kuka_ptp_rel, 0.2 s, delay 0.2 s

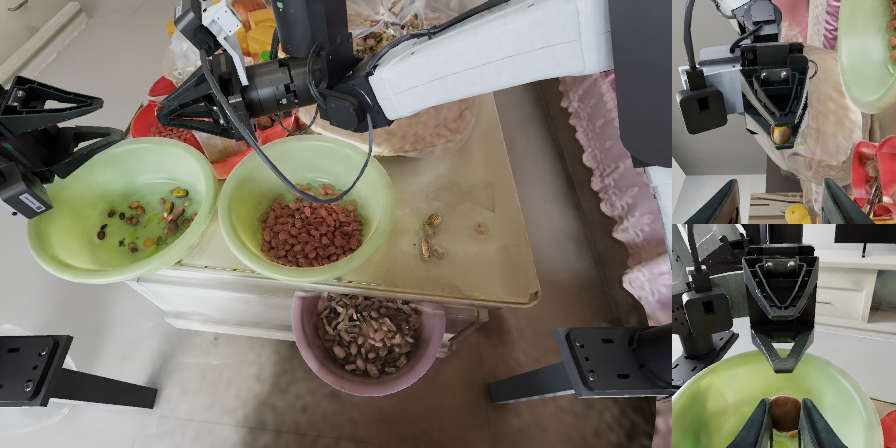R joints 56 134 96 30 -47 -4, 246 162 182, -23 97 -9, 97 23 -2, 16. L joints -6 73 13 59 71 91, 227 236 184, 23 -97 -1, -1 1 -100, 40. Camera -68 -20 437, 53 -2 -85, -2 -100 1

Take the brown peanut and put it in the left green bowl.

R: PTP_REL {A1 0.34, A2 1.13, A3 1.96, A4 -0.51, A5 0.28, A6 0.26}
R: GRIP(13.9)
L: PTP_REL {A1 -1.52, A2 1.00, A3 0.51, A4 0.55, A5 -1.41, A6 -0.11}
L: GRIP(41.3)
